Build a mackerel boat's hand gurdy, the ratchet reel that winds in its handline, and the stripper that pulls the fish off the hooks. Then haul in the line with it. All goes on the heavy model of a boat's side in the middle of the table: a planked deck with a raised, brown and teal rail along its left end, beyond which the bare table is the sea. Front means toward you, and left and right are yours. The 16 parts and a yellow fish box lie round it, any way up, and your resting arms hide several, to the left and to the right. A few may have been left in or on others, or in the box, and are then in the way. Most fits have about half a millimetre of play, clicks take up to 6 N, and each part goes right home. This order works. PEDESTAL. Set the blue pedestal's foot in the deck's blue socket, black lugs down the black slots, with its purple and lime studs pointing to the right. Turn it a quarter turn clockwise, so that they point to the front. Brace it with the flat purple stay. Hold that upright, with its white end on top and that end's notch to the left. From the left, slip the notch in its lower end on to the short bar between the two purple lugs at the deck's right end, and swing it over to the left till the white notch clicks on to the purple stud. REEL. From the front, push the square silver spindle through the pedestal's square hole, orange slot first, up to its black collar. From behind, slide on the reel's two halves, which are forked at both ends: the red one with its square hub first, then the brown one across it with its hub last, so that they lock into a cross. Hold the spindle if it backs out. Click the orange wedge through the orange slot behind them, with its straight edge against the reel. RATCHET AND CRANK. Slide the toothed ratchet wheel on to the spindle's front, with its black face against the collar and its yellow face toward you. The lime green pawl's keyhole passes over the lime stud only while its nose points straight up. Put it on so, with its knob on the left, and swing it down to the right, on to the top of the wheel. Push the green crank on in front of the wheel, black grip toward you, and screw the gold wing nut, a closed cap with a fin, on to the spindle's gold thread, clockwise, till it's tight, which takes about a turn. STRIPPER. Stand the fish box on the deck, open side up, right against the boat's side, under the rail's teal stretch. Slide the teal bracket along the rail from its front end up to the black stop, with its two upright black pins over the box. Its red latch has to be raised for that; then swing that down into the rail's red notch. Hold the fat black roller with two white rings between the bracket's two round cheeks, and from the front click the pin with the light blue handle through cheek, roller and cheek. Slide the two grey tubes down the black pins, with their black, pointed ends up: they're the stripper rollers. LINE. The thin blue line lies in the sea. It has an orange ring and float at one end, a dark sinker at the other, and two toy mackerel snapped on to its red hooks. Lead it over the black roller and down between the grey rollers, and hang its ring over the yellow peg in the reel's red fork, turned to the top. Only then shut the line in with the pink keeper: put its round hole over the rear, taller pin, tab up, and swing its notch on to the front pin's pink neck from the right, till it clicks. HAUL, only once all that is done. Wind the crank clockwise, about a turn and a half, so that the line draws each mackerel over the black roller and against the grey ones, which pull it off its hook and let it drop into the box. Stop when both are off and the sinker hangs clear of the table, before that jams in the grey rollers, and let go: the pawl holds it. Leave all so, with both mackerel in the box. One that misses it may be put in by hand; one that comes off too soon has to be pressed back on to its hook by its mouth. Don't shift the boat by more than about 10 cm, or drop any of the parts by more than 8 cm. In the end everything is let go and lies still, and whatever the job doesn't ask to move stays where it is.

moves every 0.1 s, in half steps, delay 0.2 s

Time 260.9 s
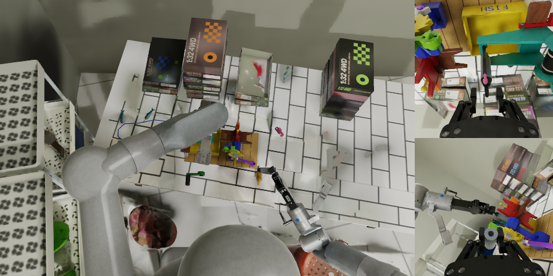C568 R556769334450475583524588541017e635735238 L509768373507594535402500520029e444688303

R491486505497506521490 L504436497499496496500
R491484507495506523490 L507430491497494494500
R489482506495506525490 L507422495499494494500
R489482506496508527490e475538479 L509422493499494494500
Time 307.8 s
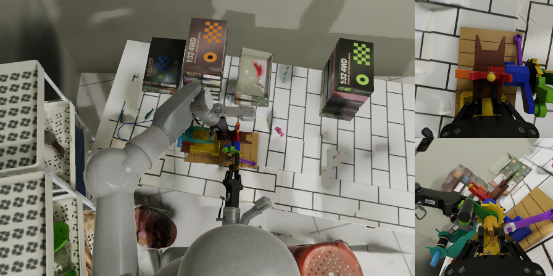C568 R528784340508501600562578494022e581773222 L524782367542591499498499400013e452700306

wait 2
R502500473499498496500 L502500500
R505500445497496494500
R514502456494490489500 L492472499
R523500479492486485500 L484442500
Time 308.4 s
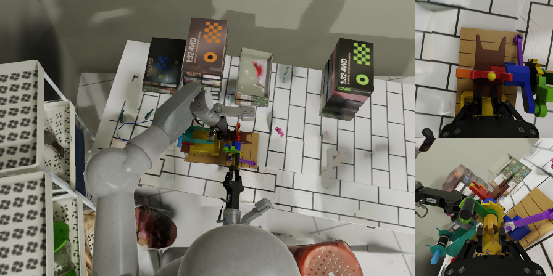C568 R528784337508501600563577494023e583772220 L524782367542591499498500400013e452700306

R531494494494484483500 L476424505
R534492495495484480500 L471426506502500500510
R536492497495482478500 L465430507502500500510
R532494498494484483500 L465436507502500500507
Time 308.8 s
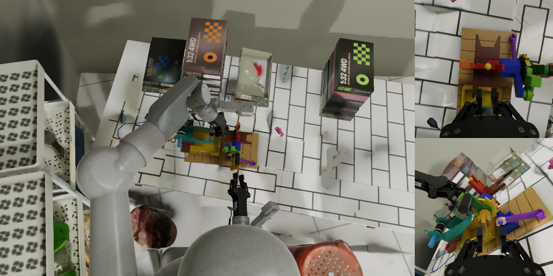C568 R532784332498506600572570497023e594769216 L521772367542591498498499400015e449695305

R533494504494484483500 L451454509502500500512
R533496508493484481500 L435470509500502500511
R536494509495484480500 L429478512500500500508
R532494516497484480500 L427488512
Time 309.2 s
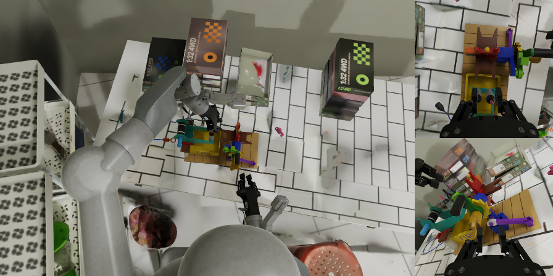C568 R538784332487513598580560502023e607763218 L513762368543590498497500400029e443689303

R533496522495484480500e547466516 L423496510
R534496526495484480500 L422500508
R535498532495484480500 L423500510
R536502540495484480500 L423502510
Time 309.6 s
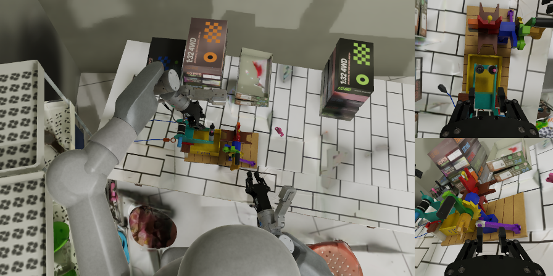C568 R544785335478520595587549510023e618756221 L499760370543590499497500400033e435688301

R536502542495484480500 L423504510
R539508551495482478500 L424512508
R540510561495482476500 L426520508
R538504557497486480500 L438522504
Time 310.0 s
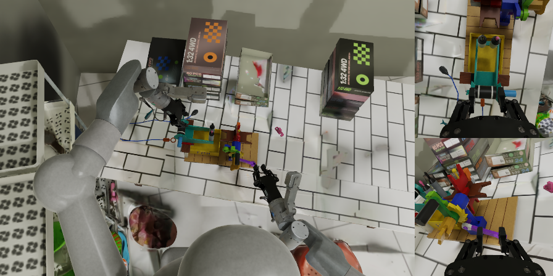C568 R550787342469528591591538519023e625749227 L485760372543590499497500400033e429688299

R534504558498486482500 L452532502
R537510562495484480500 L458542502
R539508565495486480500 L460546501
R537508566495486480500 L468556502
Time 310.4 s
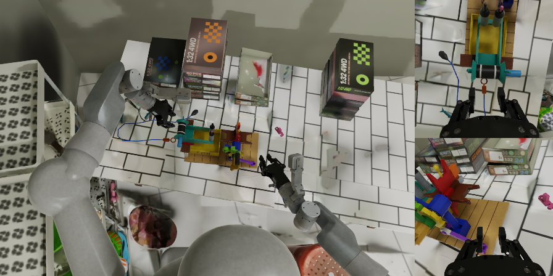C568 R556790352463537585592527529023e628746235 L474765373543590499497500400033e426691298

R535510568495484480500 L476566501
R535508566496486482500 L479568497
R535508564496486482500 L485570496
R533508564496484482500 L490576497
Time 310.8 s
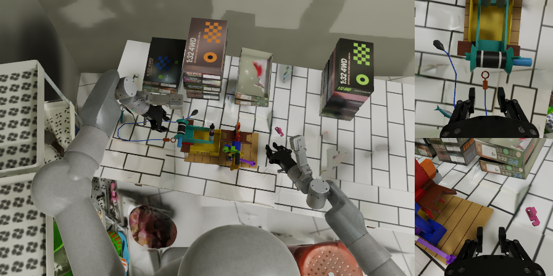C568 R563794364459547578591516538023e628745245 L469776374543590499497500400033e425697299

R533506562496486482500 L491574495
R522500543498492488500 L493550495
R515500534499494492500 L496540497
R514506530497492490500 L496538499e515514506
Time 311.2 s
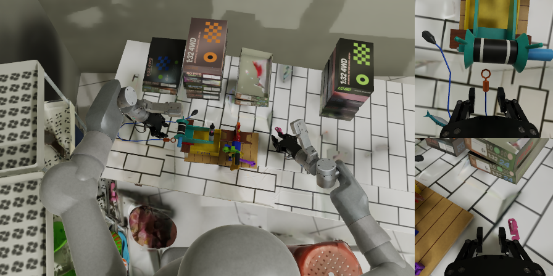C568 R569796375457555572588507547023e626744255 L467789373543590499497500400033e427704300

R516504530497494490500 L496538497
R512500527499494494500 L492530497
R509500521499494494500 L496524499
R509500519499496496500 L498522498
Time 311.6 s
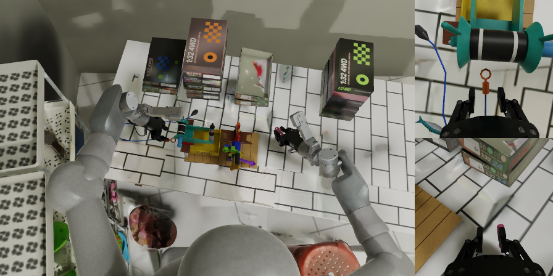C568 R572798381457559568586503551023e624743261 L467795373543590499497500400033e429707301

R506500515499498496500 L498520498
R508502513499498496500 L498518498
R506500513499496496500 L498516498
R508500515499496496500 L498516498
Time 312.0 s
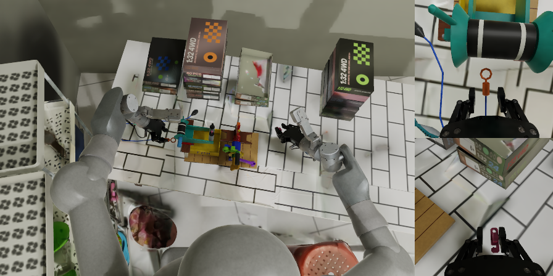C568 R574799384457561567584501554023e622742264 L466799373543590499497500400033e430709301

R503498510 L500510498
R501498504 L500504498
hold
hold
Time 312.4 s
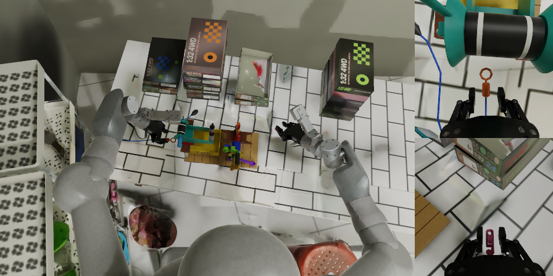C568 R575799385457562566583500555023e621741267 L466801373543590499497500400033e431711301

hold
R500518502 L500518500
R500538502 L500536500
R500544498 L501540496
R499540496 L501534496
R502522498498498500476 L502518500500500500466
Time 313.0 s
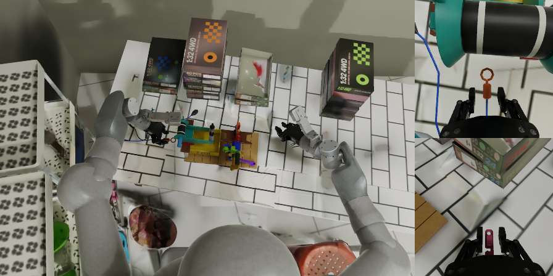C568 R575803386457561566583499555023e620742267 L466805373543590499497500400033e433714301

R502510498498500500476 L504508499500500500466
R502500502500500500486 L502500500500500500478
R500498500500500500493 L502500500500500500488
R500500500500500500493 L500500500500500500488
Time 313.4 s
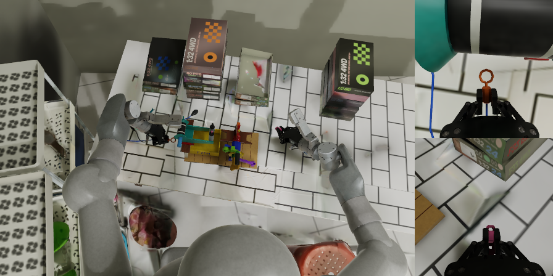C568 R575807386456562565583499556007e619743268 L466809373543590499497500400012e435717302

R500500500500500500493 L500500500500500500488
R499480496 L496476501
R499462494 L492454501
R503450494 L484438504
R503450494 L484440502
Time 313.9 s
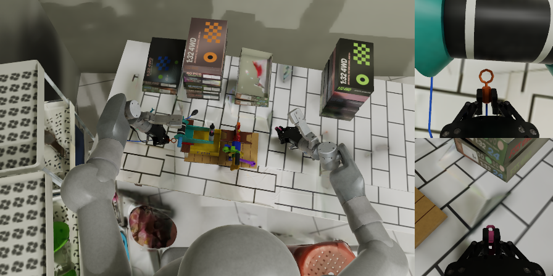C568 R574805385456562565583500556007e620743267 L466806373543590498497499400012e433715301

R502468498 L490462501
R502488500 L494486503
hold
hold
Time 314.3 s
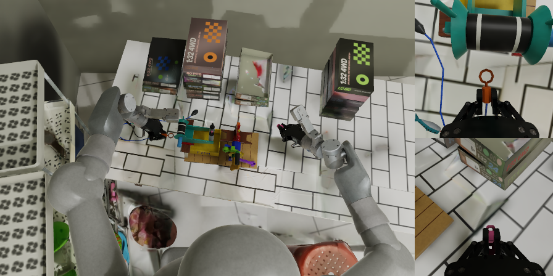C568 R574797384456562565583500556007e622740266 L465797373543590499497500400012e429708301

hold
hold
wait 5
R494484489 L500470500500502500490
R489470477502498502493 L502440500500504500490
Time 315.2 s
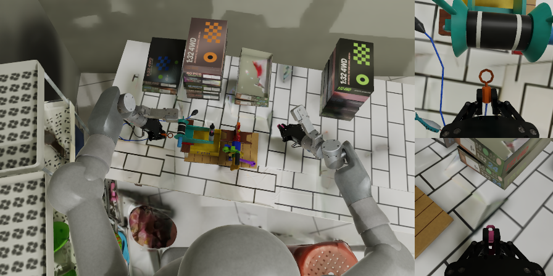C568 R575797384456562565583500556007e623740265 L464797373543590499497500400012e429708301

R486464474504494503493 L499418506502504500490
R494482483 L499444506
R491480481502498502493 L499446506502502500490
R487470476504498501493 L500436502500504500490
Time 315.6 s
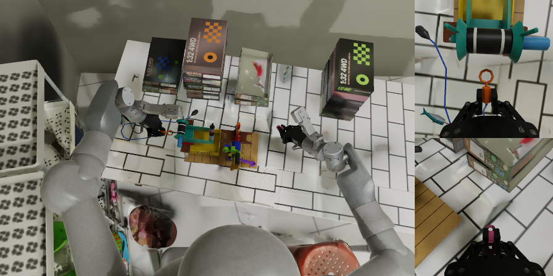C568 R573792380454560565582500558007e626739262 L464788373542591497495499400012e427702300

R486464472504496503493 L501418508502504502490
R493480481 L501446508
R489476475502496502493 L513446506504502497490
R477464463504494503493 L524434499502504498490
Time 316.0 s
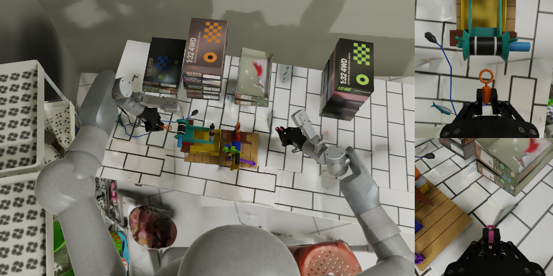C568 R570787376452558566581500559007e629737258 L464776373541591496492499400012e427696300

R468458454506494503493 L544434500505504495490
R465462452504496503493 L559454500507502493490
R461466453504494503493 L570476495507502491490
R462470455504494503493 L572484494507502491490
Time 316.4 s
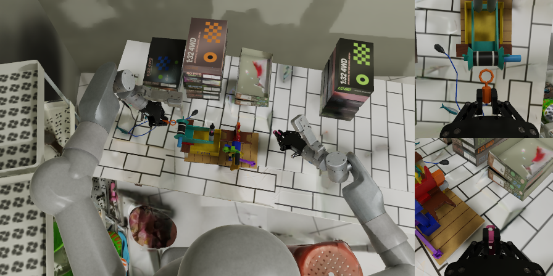C568 R565779369449554566579500561007e632734253 L471766373543590497490501401012e427691299

R474484469 L548490496503500494490
R474484469502496502493 L550492495503500494490
R465478462504496503493 L564492495505500493490
R470482470 L554492495505502495490e510486503
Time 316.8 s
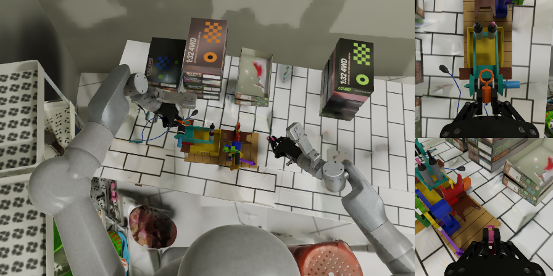C568 R559774361445552566577500564007e634732249 L482764371547588499489505401012e427689298

R471486468502496502493 L554492495505502493490
R467478462504496501493 L562494496505500493490
R471482468 L552494495503500496490
R488494485e499506492 L554494493505502495490
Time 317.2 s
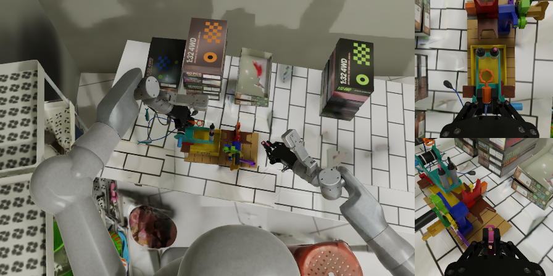C568 R553770355443549566576500565008e636730246 L493763371551586502489509401012e429688299

Re497510496 L564494495505500493490
L552494493503502494490
L550498493
L560502494503500496490
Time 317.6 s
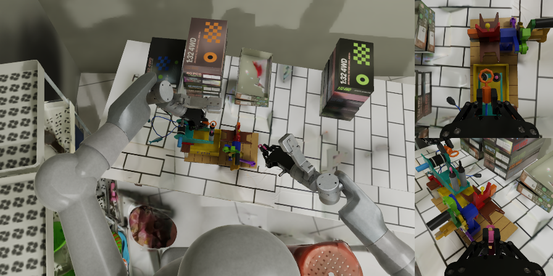C568 R550768352442548566575499566008e636730245 L504763369554584504489512401012e431688300

L572504492
L561506492
L542502496
L534502497
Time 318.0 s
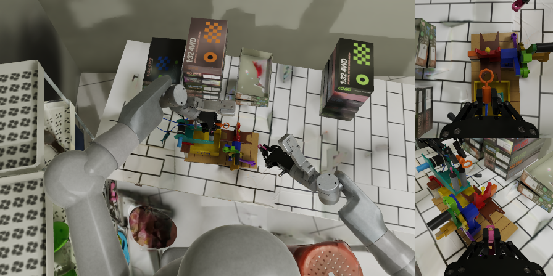C568 R550768352442548566575499566008e636731245 L515764368556583505489514402012e435689301

L530504500e513516506
L532504496e513516506
L526504497
L516508500
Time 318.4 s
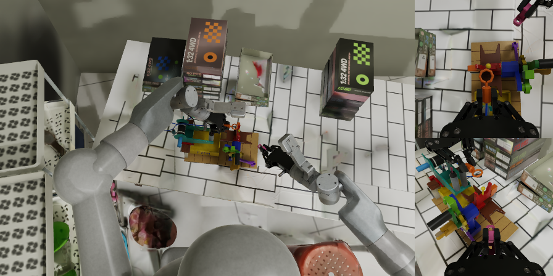C568 R550768352442548566575499566008e636731245 L522765368555583505489514402012e439690303

L510510501
L506512499
L506512501
L504514501
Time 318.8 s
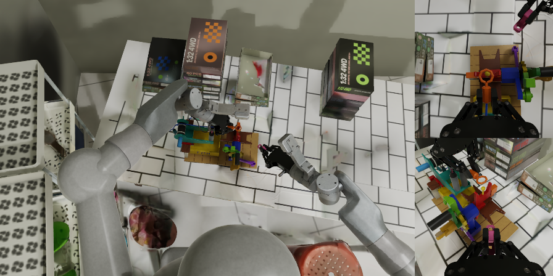C568 R550768352442548566575499566008e636731245 L525767367556583505489514402012e441692303

L504510499
L502504500
hold
hold
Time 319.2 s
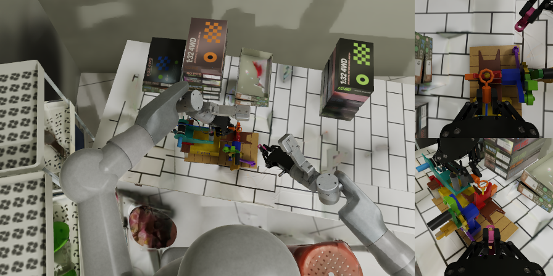C568 R550768352442548566575499566008e636731245 L525769367556583505489514402012e441693304

hold
L502508500
L502516498500500498490
L502522498
L498522500
L494518503
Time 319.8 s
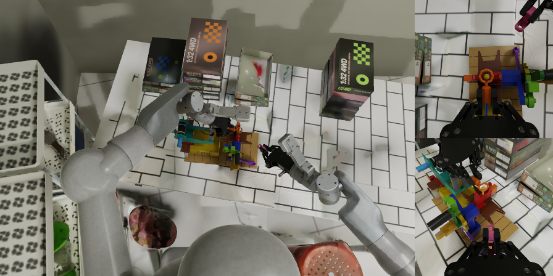C568 R550768352442548566575499566008e636731245 L526771367557582505489514402012e441694304

L494516501
L496510501500500500514
L496504503500500500514
L498500502502500500512
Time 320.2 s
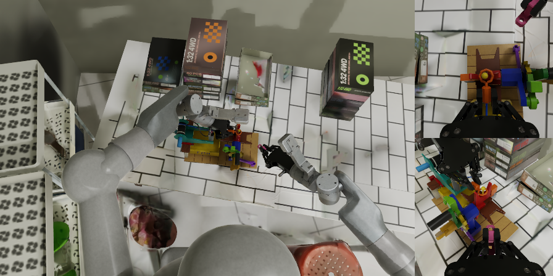C568 R550768352442548566575499566008e636731245 L525774367557582505489514402013e441696304

hold
hold
L496498503
L496498503
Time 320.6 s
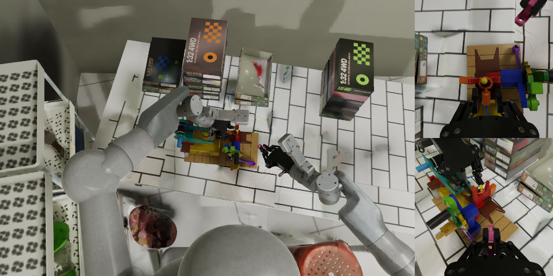C568 R550768352442548566575499566008e636731245 L526775367557582505489514402025e441696304

L496474503
L494450501
L496434501
L496434501
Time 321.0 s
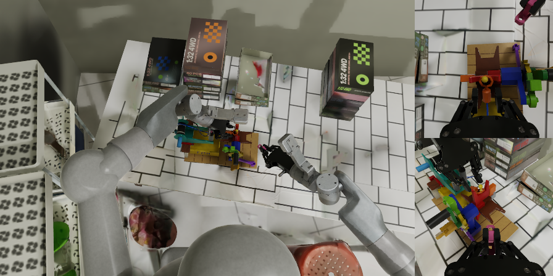C568 R550768352442548566575499566008e636731245 L525772367556582505489514402025e440695304

L498458500
L500484502
Le496508501
hold
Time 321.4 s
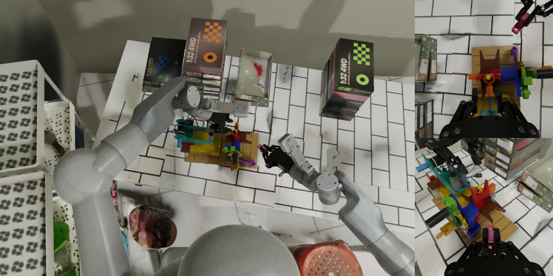C568 R550768352442548566575499566008e636731245 L524763367557582506489515402025e439690303

L504500497
hold
hold
hold
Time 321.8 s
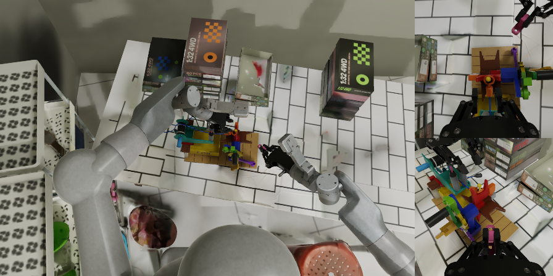C568 R550768352442548566575499566008e636731245 L524762367557582506489514402025e438691303

hold
L472494504496498501500
L443488508494496503500
L433486515496494503500
L433488515496494503500
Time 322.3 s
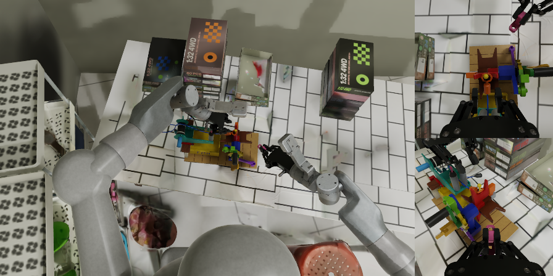C568 R550768352442548566575499566008e636731245 L521762367556583504489512401025e437691302

L429492514496496503500
L433492515496496503500
L433494513496494503500
L429496514496494503500
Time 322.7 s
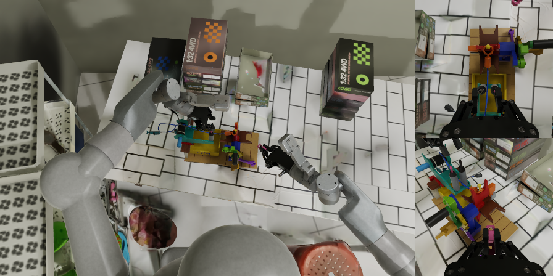C568 R550768352442548566575499566008e636731245 L507760369555584503492508401025e432690300

L431498513496496501500
L433498513496496501500
L431500513496494503500
L435502513496494503500
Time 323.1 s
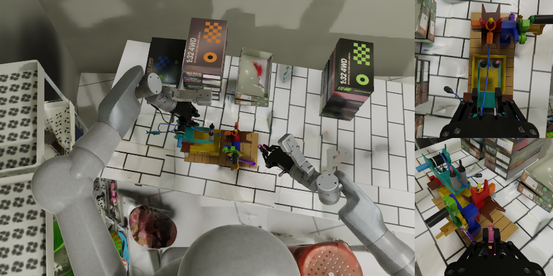C568 R550768352442548566575499566008e636731245 L494759371554584501494505400025e428690299

L461502507
L469502506498498502500
L468502504
L469502506498498500500
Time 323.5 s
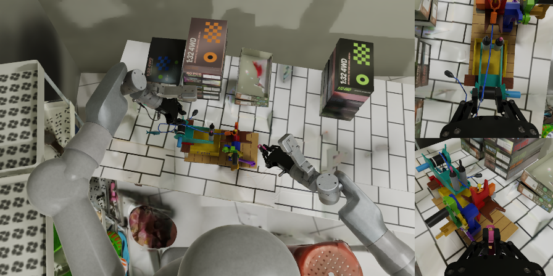C568 R550768352442548566575499566008e636731245 L484759373553585501497503400025e426690298

L474504503496498501500
L478502503
L484502502
L484502502
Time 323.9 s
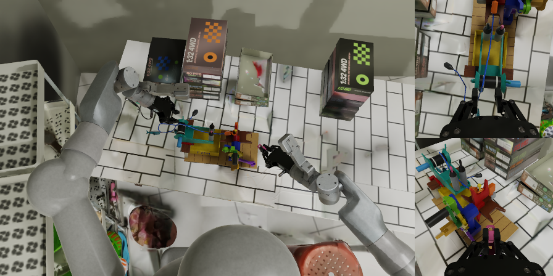C568 R550768352442548566575499566008e636731245 L479760374552585500498501400025e425691298

L482502502498498502500
L482502502e506490501
L488502502e506488501
L492500503
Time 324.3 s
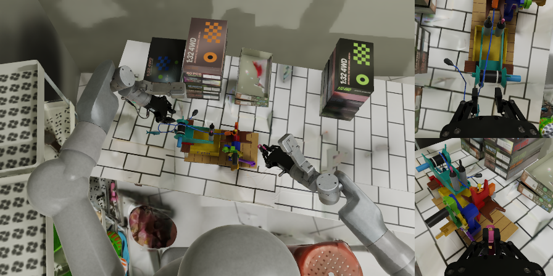C568 R550768352442548566575499566008e636731245 L476760374552585499499500400025e425691298

L498498502
hold
hold
hold
